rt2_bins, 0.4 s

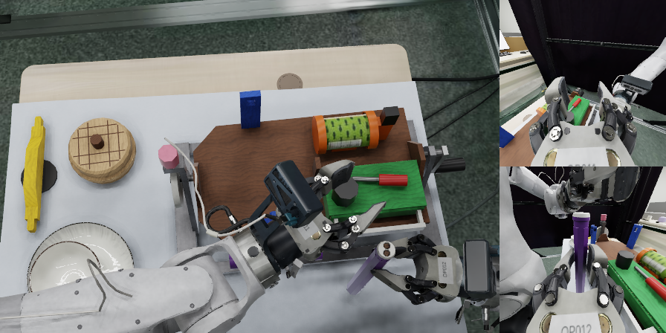R 295 -126 220, 19 96 21, 98 -19 0, 23. L 364 -98 338, 46 -87 15, -89 -46 6, 55. Camera 129 62 1014, 37 -3 -93, -7 -100 0

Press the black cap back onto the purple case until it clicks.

0 128 128 122 128 128 128 255 157 130 80 161 142 181 142
